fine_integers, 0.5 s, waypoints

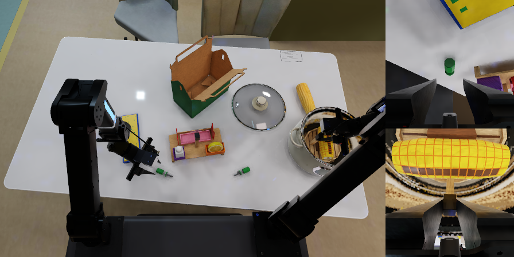R 291 -487 120, 7 49 -87, -99 12 -1, 17. L 219 130 47, -30 -64 -71, 90 -43 0, 45. Camera -3 -4 912, 40 -2 -92, -4 -100 0
29077,-48726,11987,-18007,20297,4641,1700,21907,12969,4738,21813,13713,-9001,4472

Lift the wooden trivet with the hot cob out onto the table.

28831,-47978,21551,-18183,20159,4806,0,21903,12985,4726,21825,13716,-8997,4424
